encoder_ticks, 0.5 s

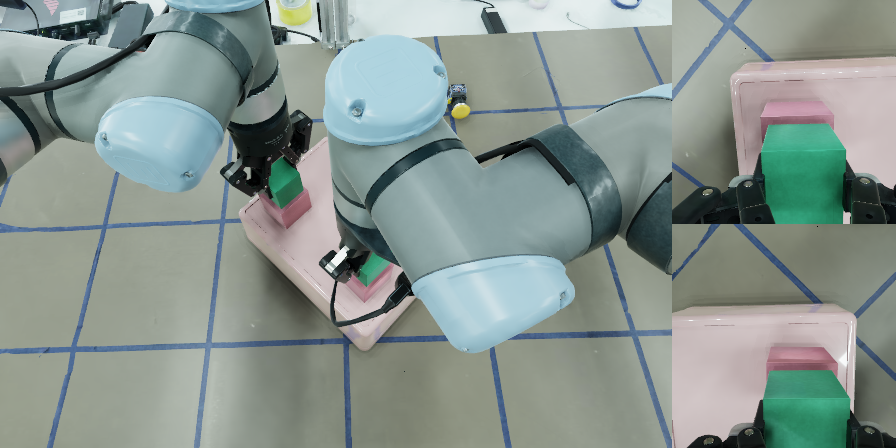R joints 116 -86 106 -111 -90 161, 396 -37 200, 0 1 -100, -70 72 1, 49. L joints -106 -105 -94 -71 90 -60, 522 87 195, 0 1 -100, 69 -72 0, 47. Camera 223 -15 692, 41 3 -91, -2 -100 -5
3364,1069,3252,788,1022,3882,49,842,856,984,1237,3075,1371,47

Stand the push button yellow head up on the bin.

3353,1068,3186,868,1015,3822,80,857,884,1013,1178,3075,1385,80
